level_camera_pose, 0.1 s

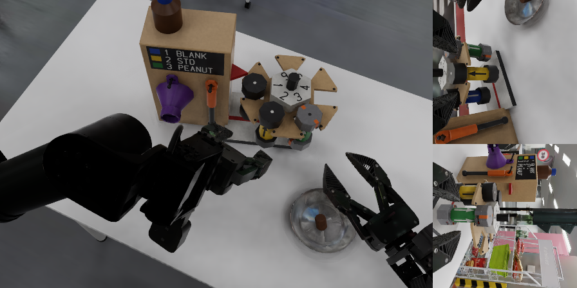R 223 690 297, -49 4 87, 87 -2 49, 44. L 51 636 310, 41 71 57, -82 2 57, 58. Camera 826, 0 90 44, 100 0 0
R556672324451504587587498549044 L513659328541571557418502557058

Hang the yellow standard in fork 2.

L512659328541571557418501557058
